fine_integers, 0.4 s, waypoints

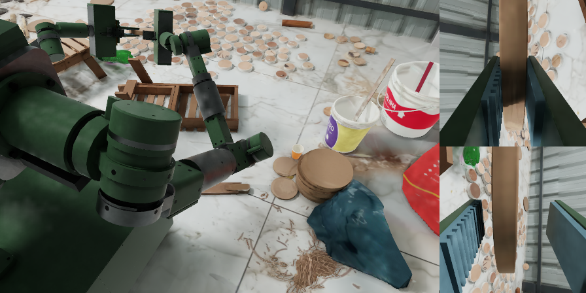R 616 55 355, 62 70 -35, 41 10 91, 42. L 602 133 348, 86 -36 -36, -42 -9 -90, 13. Camera -185 -581 910, 59 30 -75, 44 -90 0
61600,5478,35515,11138,21106,16008,4227,60164,13335,34766,-14676,16989,-13737,1325

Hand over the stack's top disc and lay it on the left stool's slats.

58147,1557,36547,11208,21421,15648,6628,60913,14856,34158,-14900,16321,-13368,0
